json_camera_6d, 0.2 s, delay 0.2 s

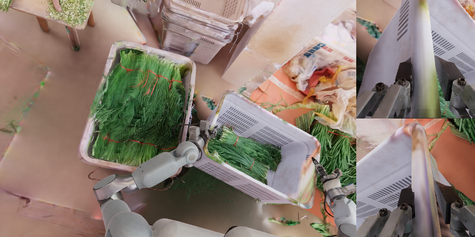R 769 234 1306, -6 -64 77, 59 60 54, 25. L 194 39 1216, 52 -37 77, 85 11 -52, 25. Camera 1411, 23 -36 -91
{"right": {"position": [0.769, 0.234, 1.306], "rotation": [0.807, -0.484, -0.339, 0.588, 0.599, 0.544], "gripper": 0.025}, "left": {"position": [0.194, 0.039, 1.216], "rotation": [-0.107, -0.925, -0.366, 0.846, 0.109, -0.522], "gripper": 0.025}}

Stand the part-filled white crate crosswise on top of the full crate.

{"right": {"position": [0.786, 0.198, 1.273], "rotation": [0.807, -0.457, -0.373, 0.588, 0.573, 0.571], "gripper": 0.000}, "left": {"position": [0.216, 0.018, 1.180], "rotation": [-0.125, -0.914, -0.385, 0.823, 0.121, -0.555], "gripper": 0.000}}
